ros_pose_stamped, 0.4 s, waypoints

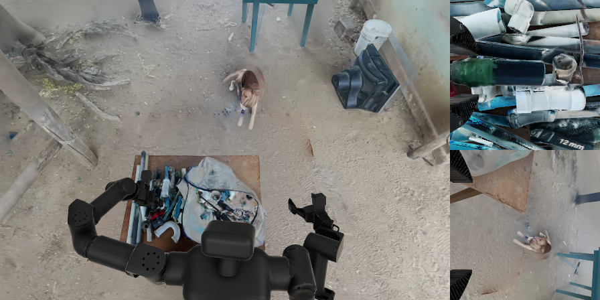R 373 -336 233, 78 23 -58, 27 -96 -1, 105. L 352 404 76, 8 -5 -100, 5 -100 5, 52. Camera -86 -3 1465, 50 3 -87, 4 -100 -1
right_pose: {position: {x: 0.3730, y: -0.3362, z: 0.2332}, orientation: {x: -0.882, y: -0.120, z: -0.450, w: 0.069}}
right_gripper: {position: 0.1052}
left_pose: {position: {x: 0.3521, y: 0.4043, z: 0.0763}, orientation: {x: 0.999, y: 0.025, z: 0.038, w: 0.026}}
left_gripper: {position: 0.0518}

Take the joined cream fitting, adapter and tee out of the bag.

left_pose: {position: {x: 0.3539, y: 0.4063, z: 0.0767}, orientation: {x: 0.998, y: 0.028, z: 0.042, w: 0.024}}
left_gripper: {position: 0.0541}
